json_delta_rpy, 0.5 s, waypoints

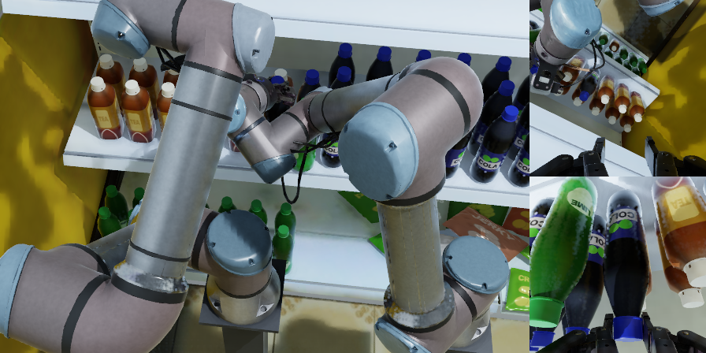R 422 187 711, 79 -24 -57, 29 96 0, 32. L 240 384 1037, 40 27 -88, -56 83 0, 45. Camera -579 100 1792, 57 6 -82, 11 -99 0

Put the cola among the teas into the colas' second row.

{"right": {"position": {"x": -9.4, "y": 3.1, "z": 12.9}, "rotation": {"roll": 0.4, "pitch": 1.0, "yaw": 2.8}, "grip": 0.00}, "left": {"position": {"x": 0.0, "y": 0.2, "z": -0.2}}}
